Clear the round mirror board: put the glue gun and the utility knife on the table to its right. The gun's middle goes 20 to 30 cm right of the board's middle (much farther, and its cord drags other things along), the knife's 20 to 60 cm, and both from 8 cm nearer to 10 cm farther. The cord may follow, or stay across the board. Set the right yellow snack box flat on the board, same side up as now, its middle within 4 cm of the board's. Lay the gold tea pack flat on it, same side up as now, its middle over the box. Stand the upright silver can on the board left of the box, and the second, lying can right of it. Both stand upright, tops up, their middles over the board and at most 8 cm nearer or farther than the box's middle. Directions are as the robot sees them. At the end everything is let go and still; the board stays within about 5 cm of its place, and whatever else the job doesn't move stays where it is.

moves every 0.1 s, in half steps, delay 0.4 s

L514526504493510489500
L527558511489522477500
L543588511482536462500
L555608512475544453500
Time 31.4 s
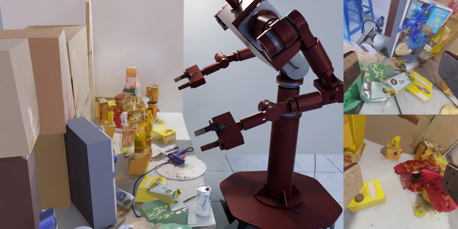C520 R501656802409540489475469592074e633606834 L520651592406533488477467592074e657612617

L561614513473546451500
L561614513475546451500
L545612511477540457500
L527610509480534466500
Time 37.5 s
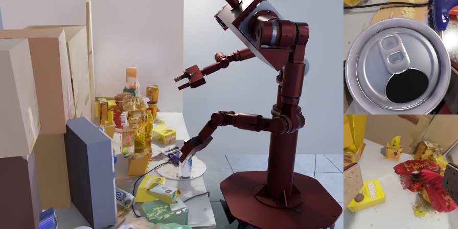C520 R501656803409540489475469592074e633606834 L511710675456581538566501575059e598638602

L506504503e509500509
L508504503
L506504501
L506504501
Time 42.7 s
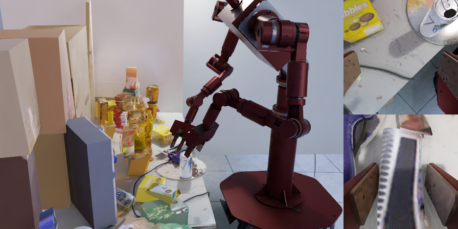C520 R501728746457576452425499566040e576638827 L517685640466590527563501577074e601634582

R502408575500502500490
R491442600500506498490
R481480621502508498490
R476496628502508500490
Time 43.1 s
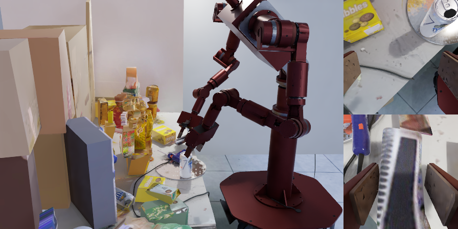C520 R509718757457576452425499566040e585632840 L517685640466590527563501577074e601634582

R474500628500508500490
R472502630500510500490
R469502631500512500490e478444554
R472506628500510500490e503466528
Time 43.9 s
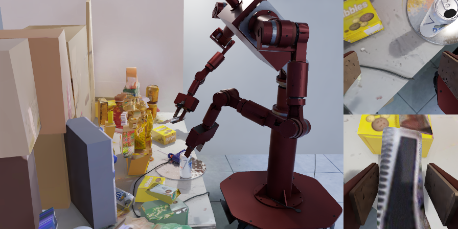C520 R501709807453577457432499573041e582609869 L517685640466590527563501577074e601634582

R498582522
R502562504
R498536498
R496518500498502500518
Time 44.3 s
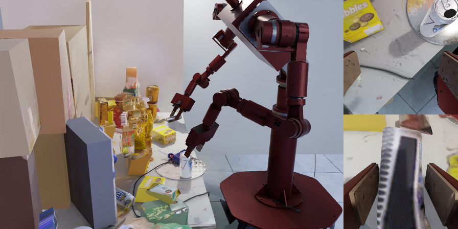C520 R497720829451577460436499577041e584614864 L517685640466590527563501577074e601634582

R500508500498502500517
R500500500500500500512
R500500500
R502504502
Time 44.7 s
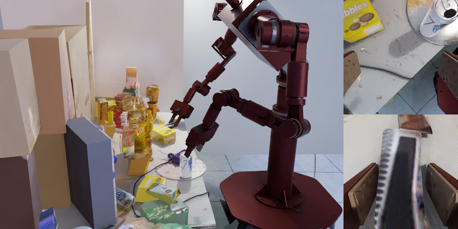C520 R495727828449576458436499577043e582622856 L517685640466590527563501577074e601634582

hold
hold
hold
R506476503
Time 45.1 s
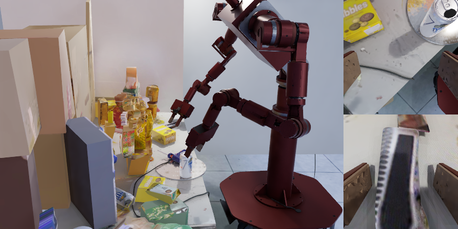C520 R496727829450576459436499577057e583621857 L517685640466590527563501577074e601634582

R509450507
R502434486504500498500
R492426461507500495500
R473450431511498491500
R457474397513496489500
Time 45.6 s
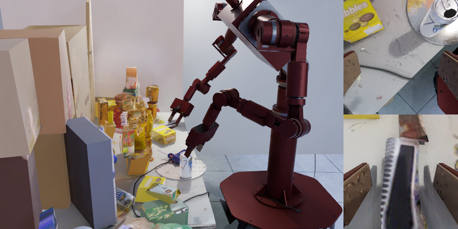C520 R496723828449575458436500577057e583618860 L517685640466590527563501577074e601634582

R445476375513498489493
R437474362515498490493e450582422
R429474357519500488500e450602392
R430476368519504488500e437596378
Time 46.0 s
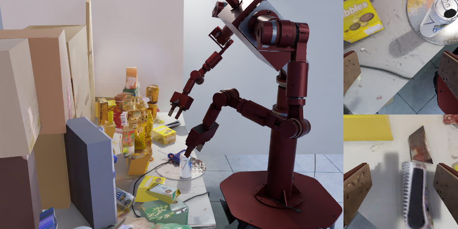C520 R495712819454580461437502578057e578609869 L517685640466590527563501577074e601634582

R440488385511502493500
R441502399505500492500
R448510424e458540405
R460514447e485532418
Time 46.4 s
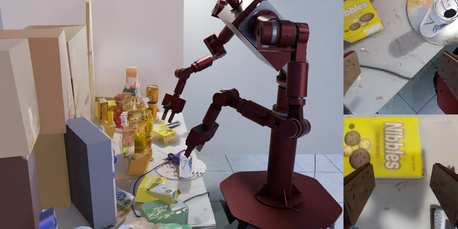C520 R484708792463588469437500577051e566622856 L517685640466590527563501577074e601634582

R483510472
R495502493
hold
hold
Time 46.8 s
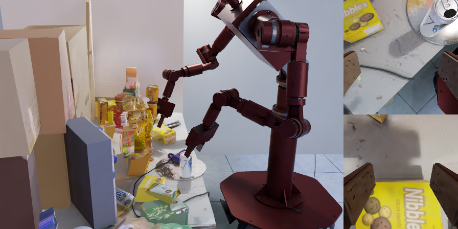C520 R471709772466590473437499578051e554633835 L517685640466590527563501577074e601634582

hold
R492522497495500508500
R485542492491498513500
R496550498493500507500
R508554505e524516462
R526530519e543514479
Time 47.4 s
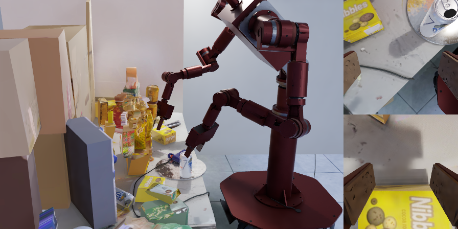C520 R470710771465589472437499578051e554634831 L517685640466590527563501577074e601634582

R543506529
R546502537
R548502540
R548500540e552494522
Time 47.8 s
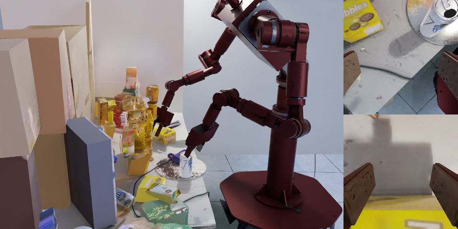C520 R470720772461587469436499577051e558636829 L517685640466590527563501577074e601634582

R546500539e552492520
R548502538
R548502538
R548502540
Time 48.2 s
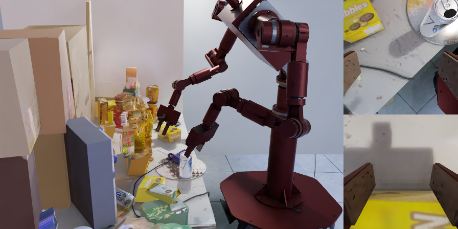C520 R479720779461587469436499577051e568635834 L517685640466590527563501577074e601634582

R546502539
R537500530
R529502525
R528502523
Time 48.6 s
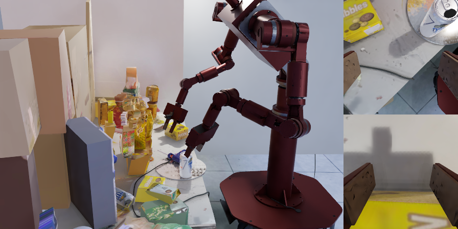C520 R490720788461586468436499577051e579632840 L517685640466590527563501577074e601634582

R528500521
R515500512
R504500504
hold
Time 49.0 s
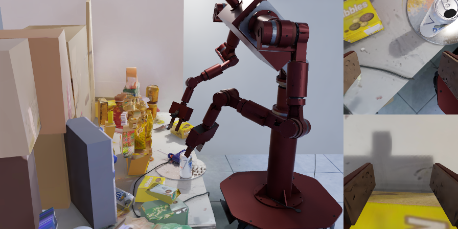C520 R497720793461587469436499577051e584629845 L517685640466590527563501577074e601634582

hold
hold
R498474498
R496448498
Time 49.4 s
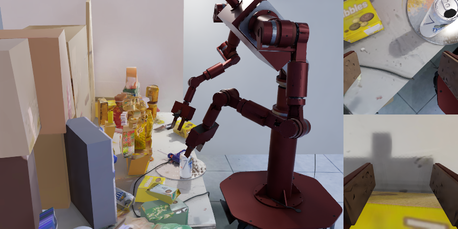C520 R500721796461587469436500577051e587627847 L517685640466590527563501577074e601634582

R501436470502496498500
R507428440504492496500
R515458405506488497500
R523496380507484495500
R524504372507484493500
R522502370507484493500
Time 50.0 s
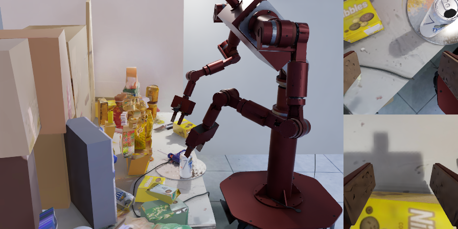C520 R500709791463588469435500576051e587627847 L517685640466590527563501577074e601634582

R522502370507484493500
R523500368507484493500
R520514375507486495500
R515528383507486495500e480514391
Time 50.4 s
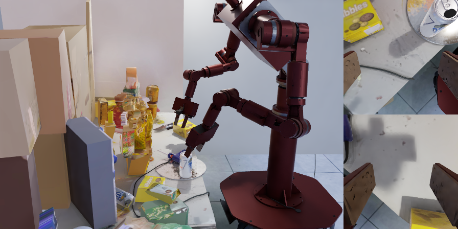C520 R506707763472591470426499567051e581635830 L517685640466590527563501577074e601634582

R502540424502492496500e491508420
R492548465
R493530489
R498506498
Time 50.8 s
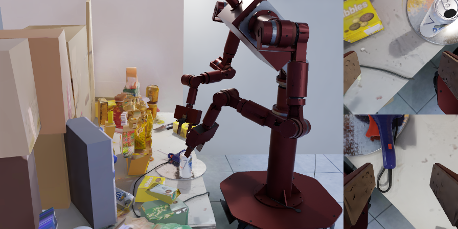C520 R510711737480594473419499559051e575641812 L517685640466590527563501577074e601634582

hold
hold
R497526492500492500500
R494552485500484500500
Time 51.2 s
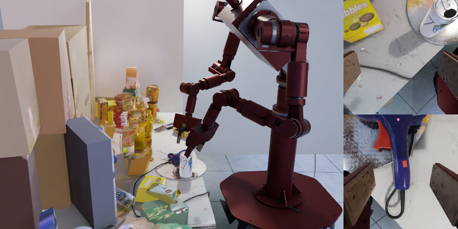C520 R509717733480594473419500558051e573642803 L517685640466590527563501577074e601634582

R490554483500490500500
R490550483e494498463
R495530489500500500460e507498469
R497506494500502500460
R500502500500502500472
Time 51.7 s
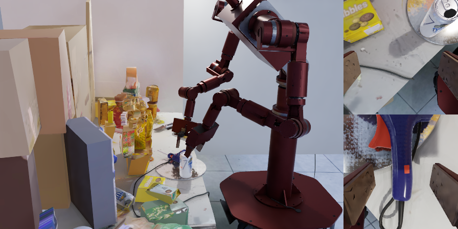C520 R508726730482594472415500552051e571642801 L517685640466590527563501577074e601634582

R500500500500500500472
R500500500500500500472
hold
R500474500
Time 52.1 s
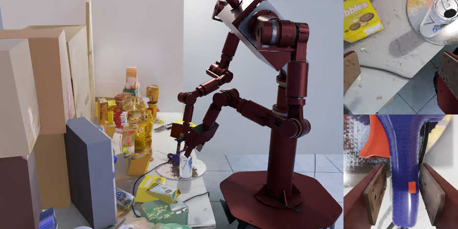C520 R506729728482594471415499552028e570641797 L517685640466590527563501577074e601634582

R500448500
R499456548
R497470596
R496490624e534494576
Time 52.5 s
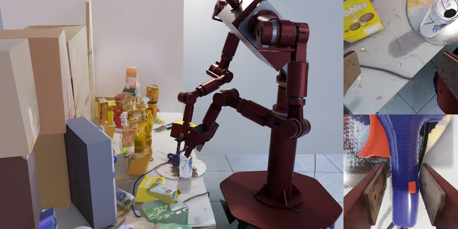C520 R507728728482594472415499552028e570641798 L517685640466590527563501577074e601634582

R495504636e533488580
R498530610
R497550584
R499546542
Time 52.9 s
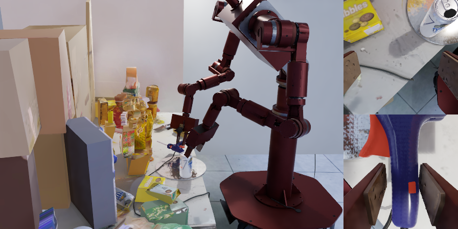C520 R506720745482594471414499552028e574641809 L517685640466590527563501577074e601634582

R501538510
R500520498500500500522
R500506500500500500522
R500502500500500500514
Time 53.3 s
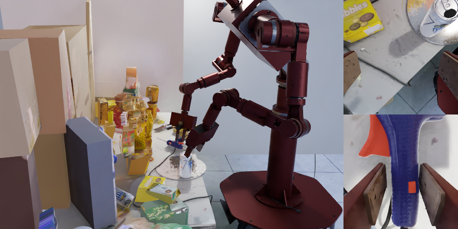C520 R505727763482594472415499552028e577639819 L517685640466590527563501577074e601634582

hold
hold
hold
R504476504
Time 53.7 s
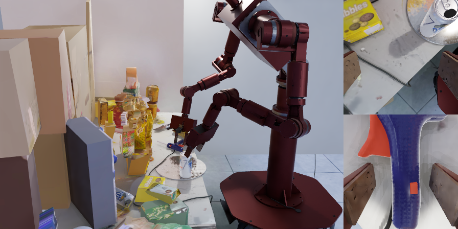C520 R506731764482594472415500553050e577639820 L517685640466590527563501577074e601634582

R505450509
R510422515
R514404520498502500500
R530426538473532503500
R545452551451558505500
R552472556445568502500
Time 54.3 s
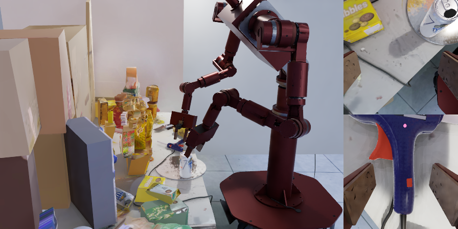C520 R506720764482594471415499552050e582637824 L517685640466590527563501577074e601634582

R552484558443570502500
R549486548447564502524
R530494536468542500524
R531496532468540498505
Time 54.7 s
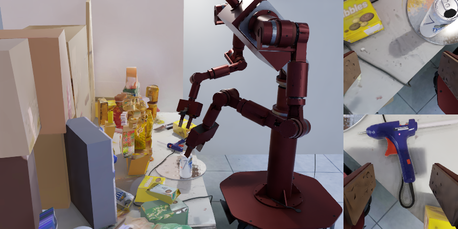C520 R512708772469584456433513573050e597631833 L517685640466590527563501577074e601634582

R523494527472534501500
R534492540462548500500e563484404
R543484549445566504500
R549494552439574501500
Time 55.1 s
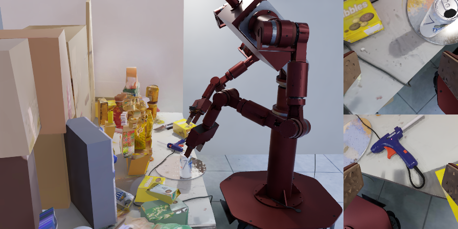C520 R520704782444564447467541585074e620619832 L517685640466590527563501577074e601634582

R547500547439574503500
R538522540441572506500
R532546534441572504500
R520566518447564504500
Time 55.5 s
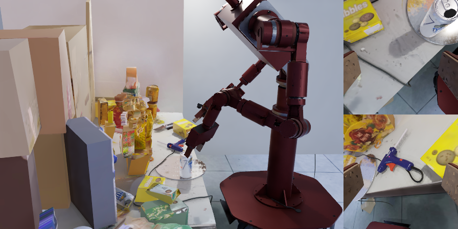C520 R530703792422546456502571571074e629617812 L517685640466590527563501577074e601634582

R512586503453558505500e380570442
R506576501463546504500e373566470
R498554498471536505500
R498526504486518502500
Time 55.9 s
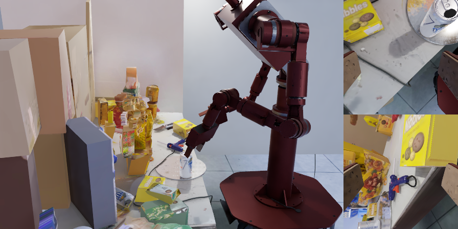C520 R537710799407532483525591532074e624621796 L517685640466590527563501577074e601634582

R490502503
hold
hold
hold
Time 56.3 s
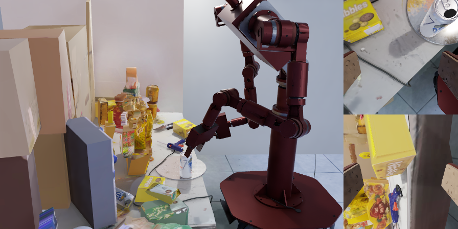C520 R538724799404527505527596500074e600634791 L517685640466590527563501577074e601634582

R482504502
R464506502500500504500
R462504502e424522532
R459500506501500506500e454510519
R463500504
R464502502
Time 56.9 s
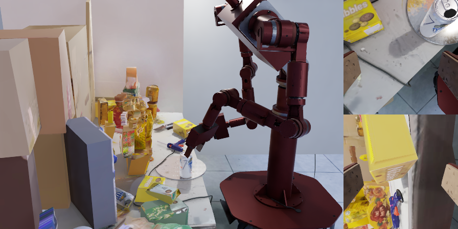C520 R536725799404527506527596499074e596635792 L517685640466590527563501577074e601634582

R466502502500500504500
R464502502
R480502502500500504494
R496500500500500504494
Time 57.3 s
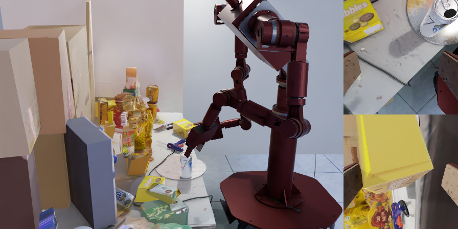C520 R527726800403525506524597499074e585638796 L517685640466590527563501577074e601634582

R500502500500500502489
R502502500500500502489
R502502500500500502489
R500502500500500502494
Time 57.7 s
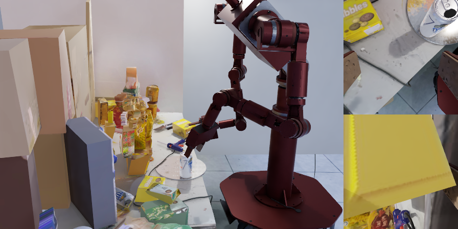C520 R522725800403523506523597499069e582639796 L517685640466590527563501577074e601634582

R500502500500500502494
R500502500500500502494
R500502500500500502504
hold
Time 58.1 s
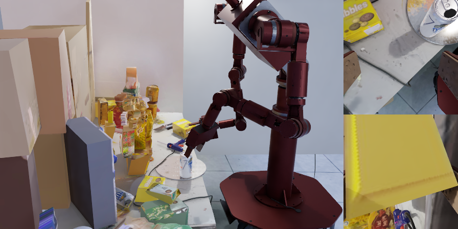C520 R522725800403523506523597499066e584638795 L517685640466590527563501577074e601634582

hold
R500474500500500500500
R500446500
R510414483502496496500e654428400
R507398458502490496500e623422409
R498434413504478496500
R500484375503468492500
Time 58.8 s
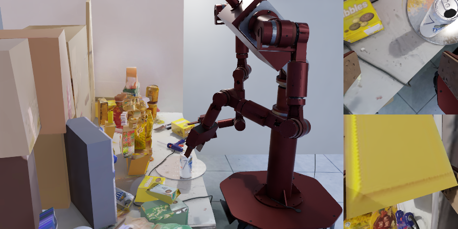C520 R520721800403523505523597499065e595634789 L517685640466590527563501577074e601634582

R491496364503464492500
R491498366503464492500
R489498364503464494500
R491498364503466494500
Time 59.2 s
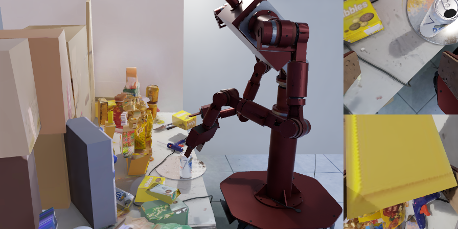C520 R521708788404526495526596503065e614624776 L517685640466590527563501577074e601634582

R491498366503466492500e504502502
R489498364503464494500e499508510
R491498364503464494500
R489498366503464494500
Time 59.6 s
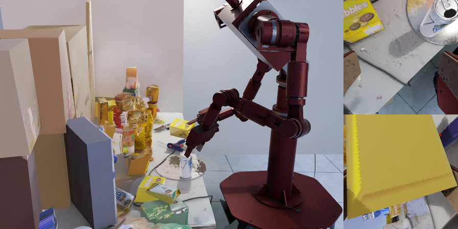C520 R519708754412533467530594514065e616622773 L517685640466590527563501577074e601634582

R488500368505464494500
R489500366505464494500
R491528400502474496500
R493556435502482498500
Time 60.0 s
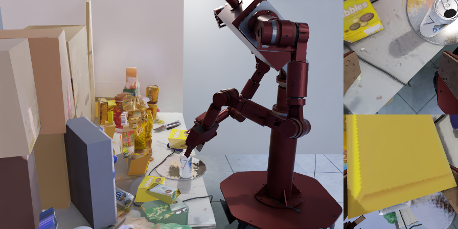C520 R517708728424538448530593523065e614623772 L517685640466590527563501577074e601634582

R495554469500492500500e434526497
R495544491e443520502
R496526500498500500514
R496502500498500500510
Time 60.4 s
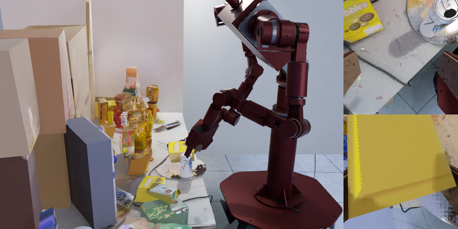C520 R516713704439543433528590532065e604628771 L517685640466590527563501577074e601634582

hold
hold
hold
hold
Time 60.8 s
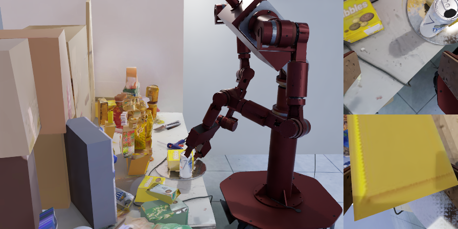C520 R515720701440542431527591532074e594632771 L517685640466590527563501577074e601634582

R511500513
R523500527
R527502531
R527500529
R516500516
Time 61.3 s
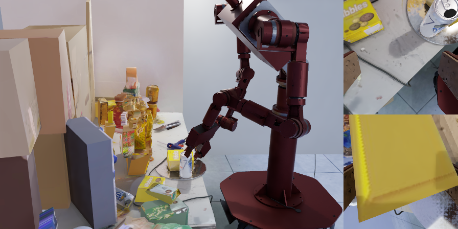C520 R515720702440541431527591532074e595632771 L517685640466590527563501577074e601634582

R506502505
hold
hold
hold
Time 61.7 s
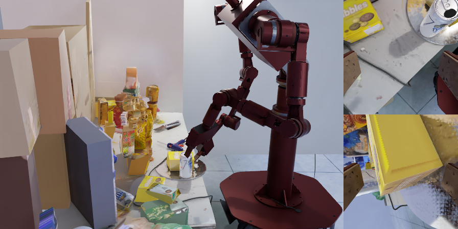C520 R520721708440542432527591532074e600631775 L517685640466590527563501577074e601634582

R504484521500502498500 L485504476498500498500
R510470541500506498500 L467510452496500496500
R512460576502512498500 L444512425493498493500
R509450602504518496500 L432516406491498489500
R503448615504524496500 L427516399491500489500
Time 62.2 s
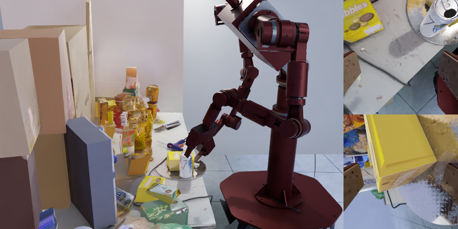C520 R520719709440542432527591531074e602631776 L517685639467590527564500577074e600633581

R503452619504526496500 L426514401493500491500
R503454621505526494500 L429528412493500493500
R501452621505528494500 L434542422493500493500
R500450623505528494500 L458550461496498496500
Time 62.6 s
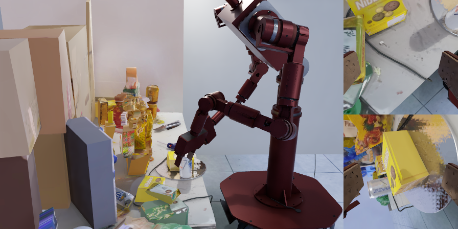C520 R521710726434544439532590529074e616626783 L505689623473594522564500577074e589631576

R500452623503526494500 L478550500
R499462599504520496500 L493530507
R500472572504516496500 L500506502
R502486536502510498500
